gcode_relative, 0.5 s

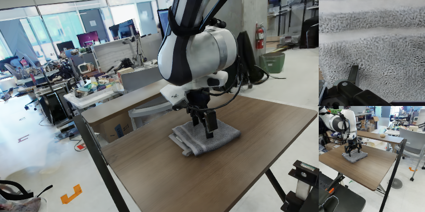R 644 73 14, -1 0 -100, 95 -31 -1, 88. Camera 274 425 361, 79 -45 -40, -56 -80 -21

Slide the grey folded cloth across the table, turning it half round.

G91 G1 X37.0 Y-24.0 Z98.7 A-3.2 B-4.1 C26.5 S88.6
